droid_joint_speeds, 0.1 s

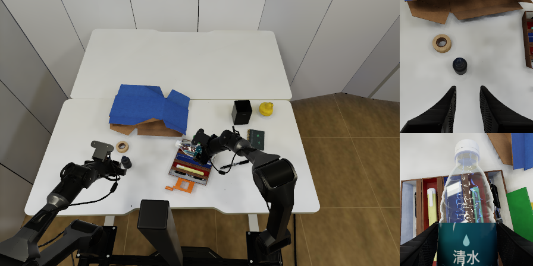R joints 24 110 -66 42 33 -75, 349 -52 78, 19 50 -84, 93 -37 -1, 61. L joints -14 54 -32 3 37 -3, 236 258 167, 56 -11 -82, -20 -98 -1, 26. Camera -144 -48 997, 54 0 -84, 4 -100 3

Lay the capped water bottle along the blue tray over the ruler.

[0.02, 0.02, 0.02, 0.00, 0.03, -0.16, 0.80, 0.00, 0.00, 0.00, 0.00, 0.00, 0.00, 0.73]
